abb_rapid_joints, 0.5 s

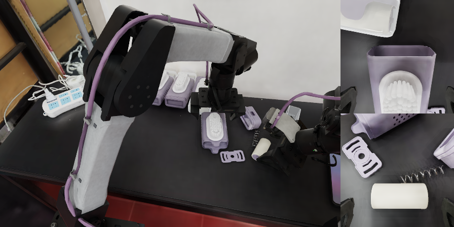R joints -9 89 32 -19 -38 -67, 265 -167 44, 29 58 -76, 89 -46 -1, 89. L joints -38 125 97 -60 -4 -43, 342 -22 62, 6 3 -100, 9 -100 -3, 90. Camera -81 0 562, 64 17 -75, 16 -98 -8
T_ROB_R: MoveAbsJ [-9.2,89.0,32.3,-18.7,-38.2,-66.7], vmax, fine, tool0;
T_ROB_R: g_MoveTo 88.5;
T_ROB_L: MoveAbsJ [-37.7,125.4,97.4,-60.2,-3.6,-42.9], vmax, fine, tool0;
T_ROB_L: g_MoveTo 89.6;

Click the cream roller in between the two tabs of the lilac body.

T_ROB_R: MoveAbsJ [-6.8,93.7,31.1,-11.3,-36.7,-63.8], vmax, fine, tool0;
T_ROB_R: g_MoveTo 89.6;
T_ROB_L: MoveAbsJ [-37.1,127.2,92.7,-52.3,-3.7,-42.8], vmax, fine, tool0;
